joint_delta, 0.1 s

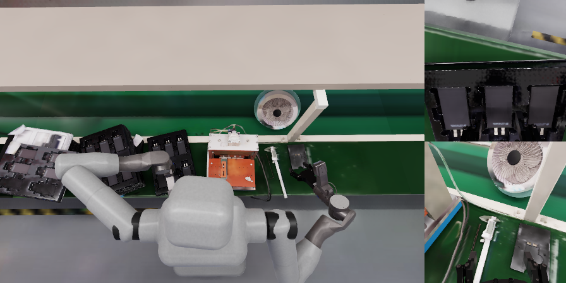R joints -41 16 61 -118 10 24 71, 263 -438 153, 76 32 -57, 38 -93 -1, 70. L joints -94 52 128 -126 19 2 -61, 250 176 40, -1 0 -100, -26 97 1, 49. Camera -7 -34 1206, 36 1 -93, 0 -100 -1

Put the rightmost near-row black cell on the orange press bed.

L496465476503470520485499
